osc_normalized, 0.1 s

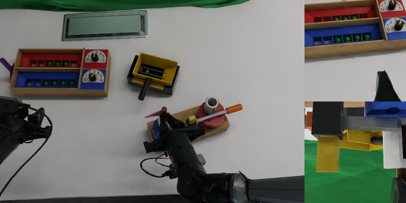R 237 -3 154, 84 24 -49, -28 96 0, 11. L 249 309 215, 73 -13 -67, -18 -98 -1, 33. Camera -13 15 858, 39 2 -92, -4 -100 -4

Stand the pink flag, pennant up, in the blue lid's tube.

[0.000, 0.000, 0.000, 0.000, 0.000, 0.000, 0.30, 0.000, 0.000, 0.000, 0.000, 0.000, 0.000, 0.32]
